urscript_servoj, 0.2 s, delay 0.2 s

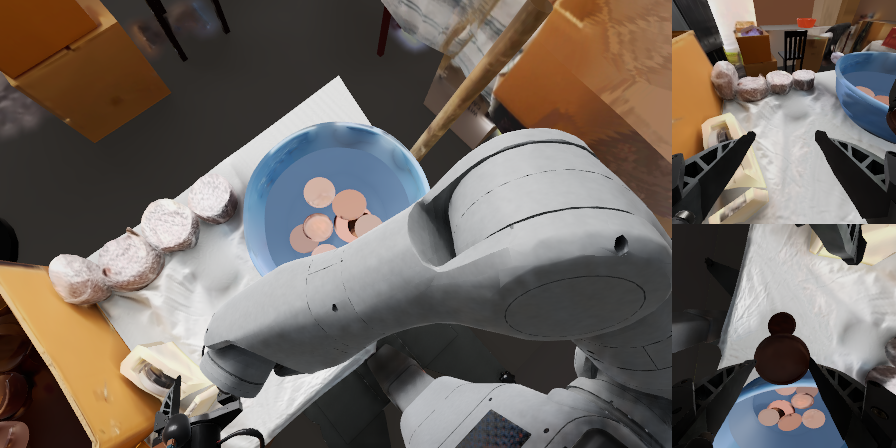R joints -141 106 138 -92 90 37 34, 313 120 172, 2 -1 -100, 95 32 1, 73. L joints 119 -82 -125 -134 7 48 -55, 354 296 168, 77 -24 -59, -29 -96 1, 82. Camera 268 23 831, 20 -17 -97, -65 -76 0
servoj([-2.4674, 1.8471, 2.4159, -1.6030, 1.5768, 0.6470, 0.5977]) # right
rq_move(29) # right
servoj([2.0685, -1.4343, -2.1849, -2.3382, 0.1193, 0.8432, -0.9656]) # left
rq_move(0) # left

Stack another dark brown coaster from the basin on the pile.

servoj([-2.8029, 1.9449, 2.3453, -1.4456, 1.4147, 0.6358, 0.5055]) # right
rq_move(74) # right
